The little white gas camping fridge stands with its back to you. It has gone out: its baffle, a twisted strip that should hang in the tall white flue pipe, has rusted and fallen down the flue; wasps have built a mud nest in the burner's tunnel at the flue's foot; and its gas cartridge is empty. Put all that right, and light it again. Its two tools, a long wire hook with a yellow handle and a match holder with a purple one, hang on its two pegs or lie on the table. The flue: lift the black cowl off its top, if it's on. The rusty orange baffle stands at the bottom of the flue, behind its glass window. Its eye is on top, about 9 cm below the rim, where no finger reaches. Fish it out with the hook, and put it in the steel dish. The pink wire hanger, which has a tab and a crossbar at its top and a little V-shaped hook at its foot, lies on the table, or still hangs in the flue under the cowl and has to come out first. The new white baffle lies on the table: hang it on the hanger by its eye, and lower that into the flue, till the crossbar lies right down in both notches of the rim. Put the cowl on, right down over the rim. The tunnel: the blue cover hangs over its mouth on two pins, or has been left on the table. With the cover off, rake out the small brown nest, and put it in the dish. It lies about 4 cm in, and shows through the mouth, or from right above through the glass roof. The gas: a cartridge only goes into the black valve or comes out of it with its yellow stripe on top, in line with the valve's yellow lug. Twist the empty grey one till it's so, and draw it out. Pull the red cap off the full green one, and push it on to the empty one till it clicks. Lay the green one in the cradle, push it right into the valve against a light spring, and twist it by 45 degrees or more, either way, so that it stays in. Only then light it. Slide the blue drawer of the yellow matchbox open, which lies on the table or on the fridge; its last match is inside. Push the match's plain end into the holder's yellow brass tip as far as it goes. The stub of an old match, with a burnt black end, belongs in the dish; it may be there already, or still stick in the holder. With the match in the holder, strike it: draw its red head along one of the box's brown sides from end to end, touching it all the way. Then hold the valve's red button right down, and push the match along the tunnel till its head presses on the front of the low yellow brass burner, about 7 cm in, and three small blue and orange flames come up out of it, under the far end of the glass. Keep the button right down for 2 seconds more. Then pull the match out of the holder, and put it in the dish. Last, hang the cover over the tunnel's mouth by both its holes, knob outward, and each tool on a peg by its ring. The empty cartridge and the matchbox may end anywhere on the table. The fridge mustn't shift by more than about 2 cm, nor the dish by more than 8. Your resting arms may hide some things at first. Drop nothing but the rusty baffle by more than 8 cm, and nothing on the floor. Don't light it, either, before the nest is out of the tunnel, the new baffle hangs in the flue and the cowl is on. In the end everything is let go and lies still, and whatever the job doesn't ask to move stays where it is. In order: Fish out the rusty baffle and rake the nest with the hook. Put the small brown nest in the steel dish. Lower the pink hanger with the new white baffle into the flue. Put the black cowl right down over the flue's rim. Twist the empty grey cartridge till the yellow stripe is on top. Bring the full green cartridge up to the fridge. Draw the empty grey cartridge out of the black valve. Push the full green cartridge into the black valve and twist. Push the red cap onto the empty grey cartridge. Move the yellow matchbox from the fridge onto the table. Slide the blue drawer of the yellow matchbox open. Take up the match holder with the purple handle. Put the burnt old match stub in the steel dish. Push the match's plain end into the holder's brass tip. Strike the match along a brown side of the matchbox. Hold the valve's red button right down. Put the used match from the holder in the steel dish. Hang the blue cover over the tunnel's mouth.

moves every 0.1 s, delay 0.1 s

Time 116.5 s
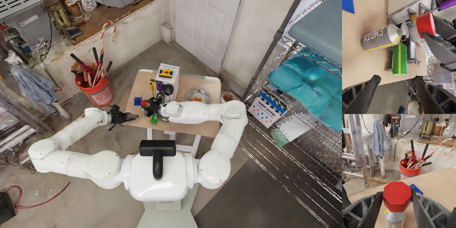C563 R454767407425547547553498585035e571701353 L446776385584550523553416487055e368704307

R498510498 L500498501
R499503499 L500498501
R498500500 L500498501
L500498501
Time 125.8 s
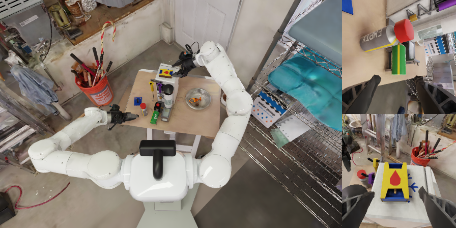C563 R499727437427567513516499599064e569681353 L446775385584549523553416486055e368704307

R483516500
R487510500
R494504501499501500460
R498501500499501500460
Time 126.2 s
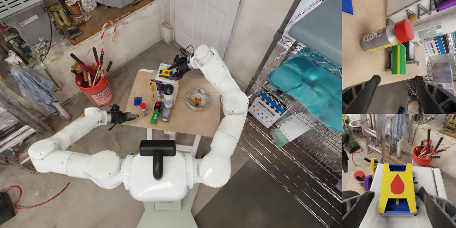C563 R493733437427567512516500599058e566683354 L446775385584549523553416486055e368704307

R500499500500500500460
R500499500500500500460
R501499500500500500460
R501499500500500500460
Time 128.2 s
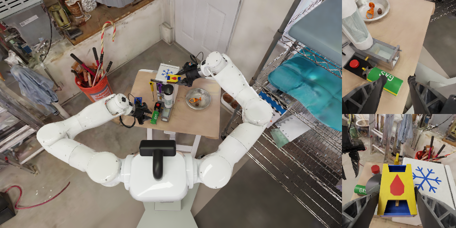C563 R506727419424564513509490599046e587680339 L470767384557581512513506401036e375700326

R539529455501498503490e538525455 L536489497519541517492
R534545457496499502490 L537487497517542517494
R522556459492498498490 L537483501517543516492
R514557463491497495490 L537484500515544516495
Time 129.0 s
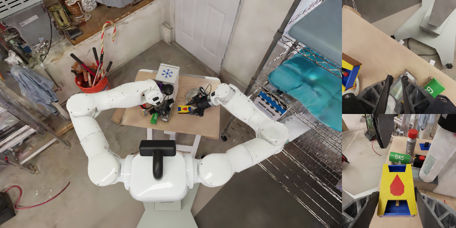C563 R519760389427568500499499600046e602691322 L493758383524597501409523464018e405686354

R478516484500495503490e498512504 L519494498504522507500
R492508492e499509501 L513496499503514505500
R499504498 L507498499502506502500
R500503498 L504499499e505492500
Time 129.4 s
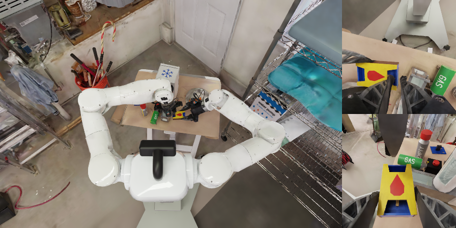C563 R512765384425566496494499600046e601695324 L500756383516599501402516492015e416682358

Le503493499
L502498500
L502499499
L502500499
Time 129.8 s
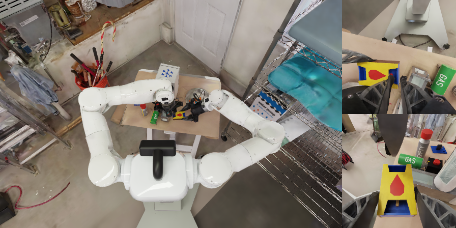C563 R512766384425566496494499600046e601695324 L500756383515599502402516493015e416681358

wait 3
L501508499
L501515499501500501500
L501519499
L502518498501501501500
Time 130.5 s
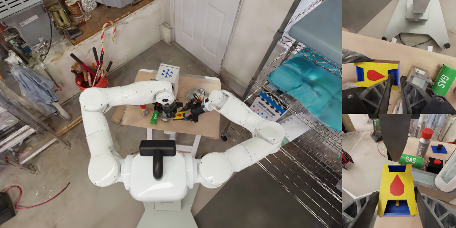C563 R512766384425566496494499600046e601695324 L500759383515599503401515493015e417682358

L501515498
L501512497
L495507498e498498499
L489503498e492496497
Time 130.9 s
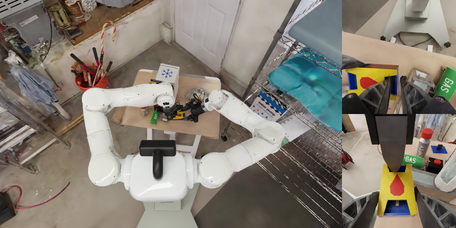C563 R512766384425566496494499600046e601695324 L500765383514599504401515493015e418683359

L484498500
L481498500
L480499500
L480499500
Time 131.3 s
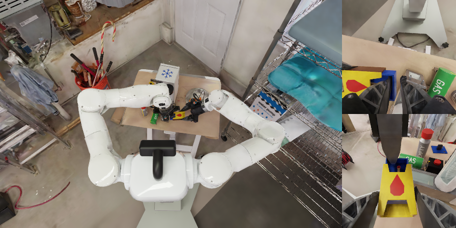C563 R512766384425566496494499600046e601695324 L495765382514599503401515494015e413682357

L480499500
L480499500
L483499500
L486499501
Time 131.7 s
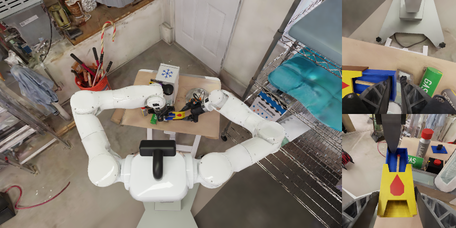C563 R512766384425566496494499600046e601695324 L488765381514599503401514494015e407682355

L493492501
L498486501
L500483501
L499484501
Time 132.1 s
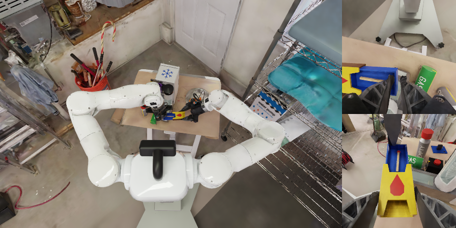C563 R512766384425566496494499600046e601695324 L486761381514599503401515494015e405681353

L499490501
L499496501
hold
hold
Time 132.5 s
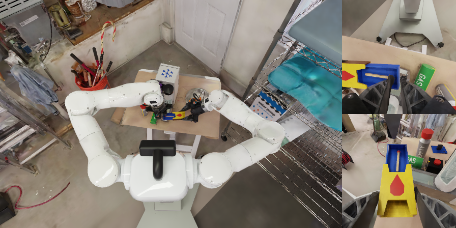C563 R512766384425566496494499600046e601695323 L486758382514599504401515494015e404679352

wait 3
R508507502500506499490 L498499506506501500500
R516514504499512499490 L497498511513501500500
R527528503497519499490 L495496519523503500500
R534537504497524499490 L494494525531505500500
R525545500497517499490 L493492526534506500500
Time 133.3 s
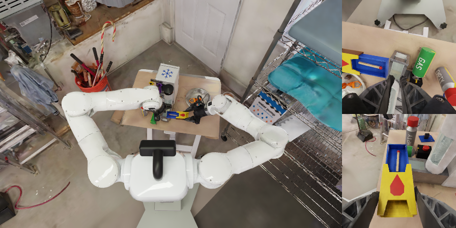C563 R519773387427567511514499599046e603696319 L484757388515595528401515500015e402678351

R512546497497508500490 L493492525534506500500
R501546497 L494492525534506500506
R497547497 L495492524533506500506
R496535496 L496492524533506500505e500515504
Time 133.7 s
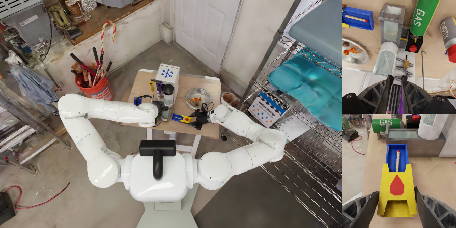C563 R525790387429568518526501597046e604701318 L481754401518569570402511514018e398679348

R496523496e495514505 L496494523533506500500e504519508
R497510499e498509500 L496501518527504501500
R498507496 L498500516524504501500
R499503496499500500516 L501500511517504501500
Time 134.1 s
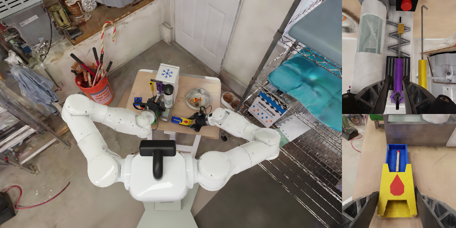C563 R524798387429568518526502597046e602705320 L478749411523531592403503524021e399684351

R499500499500500500516 L502503506509503501500
R499500499500500500514 L503502503504502500500
L501503500
L501502499
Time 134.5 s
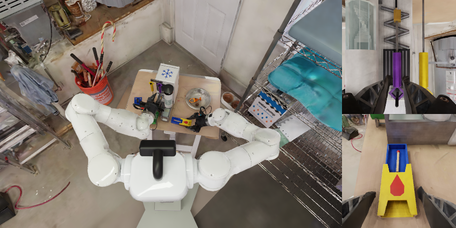C563 R524798387429568517526502597060e602705320 L478749414526519595404500527021e402686353

L502502499
L502502499
L502501499
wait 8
L503502509
L506504519
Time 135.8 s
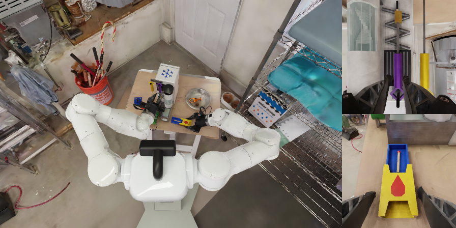C563 R524798386429568517526502597060e602705320 L479750414527519595404500527021e403687353

L506506524500499500505
L506506523500499501505
L505506518
L504504514
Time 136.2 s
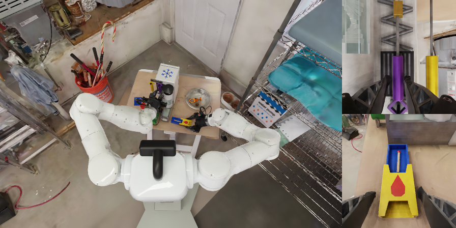C563 R524798386429568517526502597060e602705320 L481751423526518595404499527025e405688355

L502503508500500500475
L501502503500500500475
L500502500499500500485
L500501499499500500485
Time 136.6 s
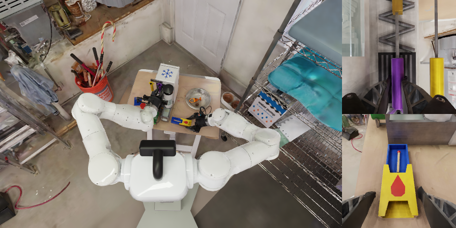C563 R524798386429568517526502597060e602705320 L482752426526518595404499526016e407689355

L500501499500501500485
hold
hold
hold
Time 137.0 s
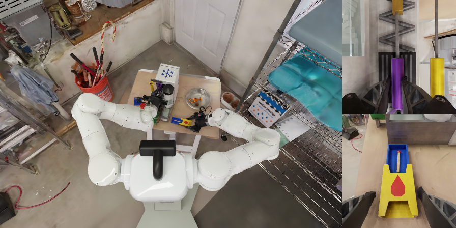C563 R524798386429568517526502597060e602705320 L482752426526518595404499527016e407689355

hold
L500497497501500500490
L500493494503500499490
L498490488506500498490
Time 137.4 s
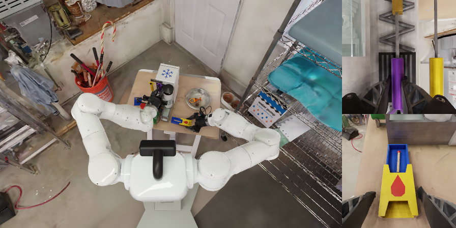C563 R524798386429568517526502597060e602705320 L482751425527517595404499527016e406689355

L495488484507500498490
L495492480501499497490
L494495480496497495490e484504492
L492498481484493485490e473507485
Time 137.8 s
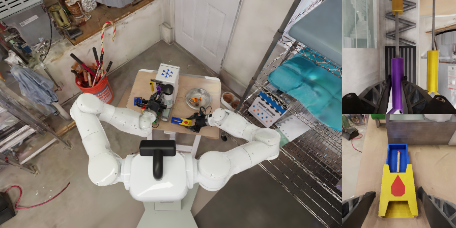C563 R524798386429568517526502597060e602705320 L481748417527512595404501528016e404689354

L488506480473490476490
L489507481471488469490
L490508483472485467490
L491513481471484469490
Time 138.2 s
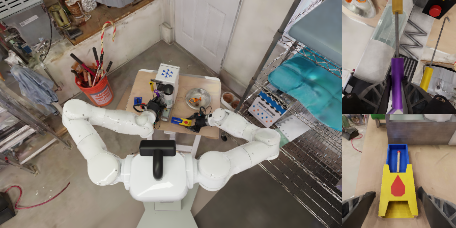C563 R524798386429568517526502597060e602705320 L480749409525537590410542508016e394693348

L492515480470484471490e477530478
L492516479469482473490e481530480
L490522476467482475490
L493520474466483477490
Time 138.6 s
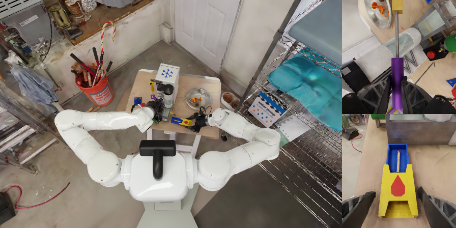C563 R524798386429568517526502597060e602705320 L480752401527562574437569465016e386702341

L492517476466482478490
L493516475466482480490
L492516473465481481490
L492515471465480482490
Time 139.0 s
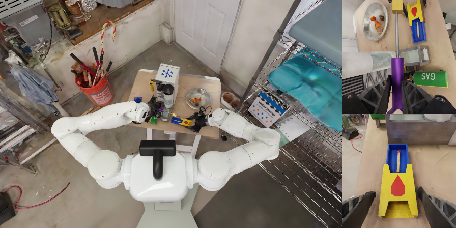C563 R524798386429568517526502597060e602705320 L478757390536582545471556422016e382709335

L491516471465480484490
R505492499 L491517468464478485490
R510484498 L492516468463477487490
R510472499505496499500 L493518465462476489490
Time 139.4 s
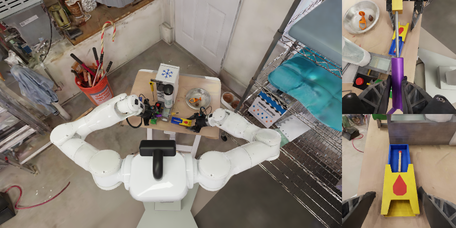C563 R524797385429568517525503597060e602704319 L476761378547587514507512401016e379714330

R508465498509492499500 L492512469464475492490
R488463498519480499488 L490503475464472493490e488466492
R471466499528471498488 L491501477461469493490e490475490
R458467497531467498483 L494502479461470493490e492487489
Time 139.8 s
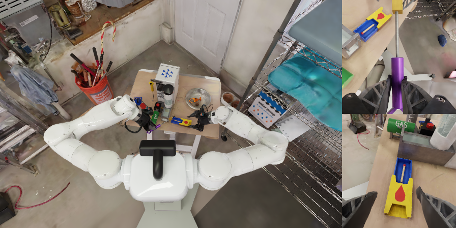C563 R523785384427567515505483598053e605700315 L475768363556582486534461414016e376708327

R455467496532466499489 L496505478461472493490
R456468496531467499484 L497505486473481495490
R457470496529468498489 L497506491484489497490
R464475497524473498488e491504516 L499502496493495498490
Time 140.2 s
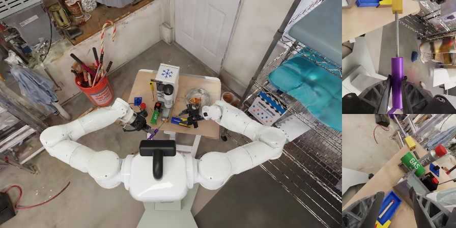C563 R507773382424564509461444573032e603699320 L474770355568567471552428454016e374706323

R469479497520478499493e492505514 Le500492502
R481492493511486499500 L500498501e501490504
R487495494507491500500 L501492508
R493496499504495500500 L502494506
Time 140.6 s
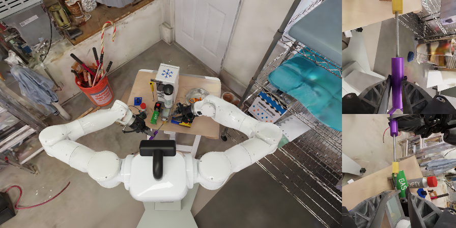C563 R497767382424564504444431545023e600700324 L473772353569566470553426459016e374704323

R497498500 L502497502
L501497501
L501498501
L501498501
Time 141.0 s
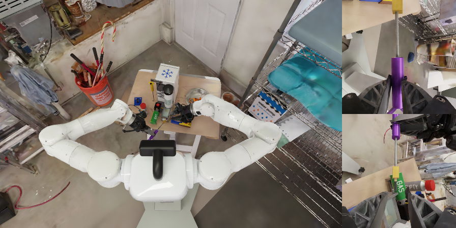C563 R496766381424564503443430542023e600700326 L474771354569566471553426458016e374704323

L501498502
L501498502
L501498501
L501498501
L501498501
L500498501
L501498501
L501498501
R496503499499500499500 L501498501
R493507499498500498500 L501498501
R489511498498500497500 L500498501
R488513498497500496500 L500498501
R489512497497500497500 L500498501
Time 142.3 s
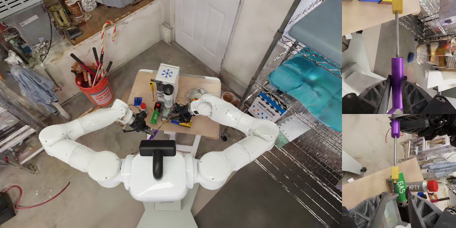C563 R493768382426567502440432543023e598700328 L474771354570565470552426459016e374704323

R492510497498500498500
R496507497498500498478
R499504498499500499478
R500502499500500500490
